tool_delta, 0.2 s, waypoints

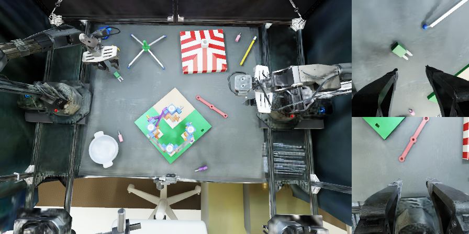R 244 725 204, -33 94 1, 3 0 100, 33. L -278 860 368, 28 95 -12, 96 -27 4, 41. Camera 935, 0 98 18, 100 0 0

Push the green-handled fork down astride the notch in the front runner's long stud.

R500500500500500500501 L514488501501481469501
